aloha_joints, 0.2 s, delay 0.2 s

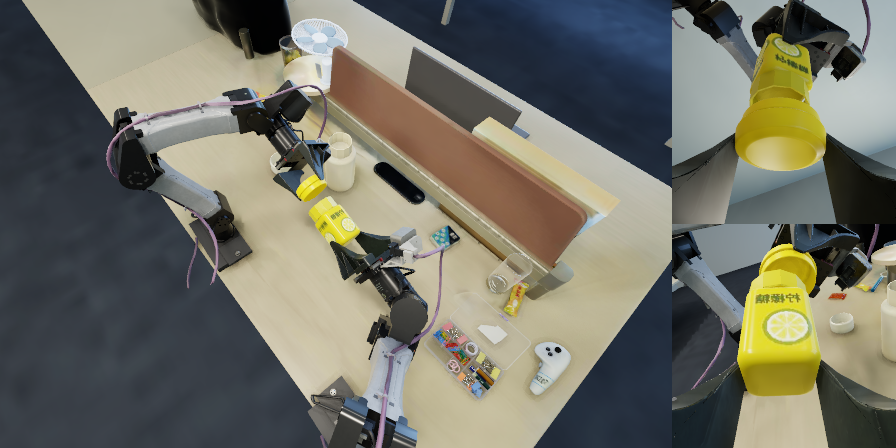R joints 29 72 25 75 -57 41, 181 -34 285, 2 97 26, 96 5 -27, 54. L joints -11 69 62 -50 68 -79, 191 100 313, 3 -95 -31, 69 -20 69, 64. Camera -23 -273 877, 30 41 -86, 79 -61 -1
[-0.185, 1.202, 1.086, -0.872, 1.196, -1.370, 0.74, 0.505, 1.250, 0.430, 1.315, -0.992, 0.708, 0.61]

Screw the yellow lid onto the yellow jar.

[-0.249, 1.161, 1.034, -0.722, 1.206, -1.556, 0.26, 0.505, 1.250, 0.430, 1.314, -0.992, 0.708, 0.14]
